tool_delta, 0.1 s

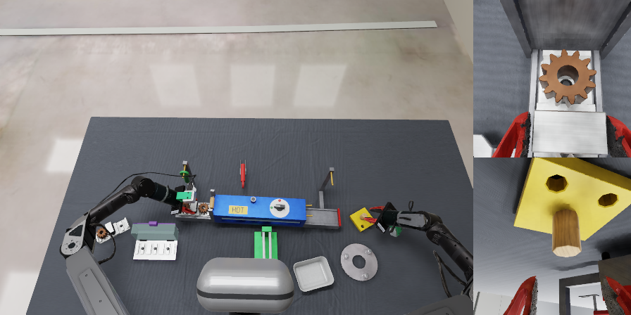R 485 1183 387, -44 82 37, -63 1 -77, 42. L -200 1156 418, 63 78 -3, -7 2 -100, 44. Camera 1261, -2 88 48, 100 2 0

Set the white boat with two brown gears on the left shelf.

R500500500500500500501 L497501502500500501514
